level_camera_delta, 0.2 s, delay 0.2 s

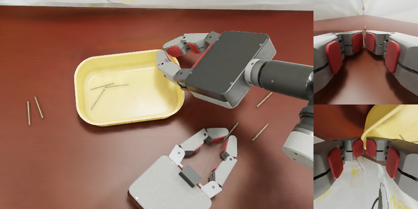R 41 712 323, -54 71 44, -63 0 -78, 9. L 192 751 136, 70 22 68, 70 0 -71, 11. Camera 769, 3 96 27, 100 -3 0

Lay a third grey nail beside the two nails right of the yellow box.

R500500500500500500500 L499497500500500500499
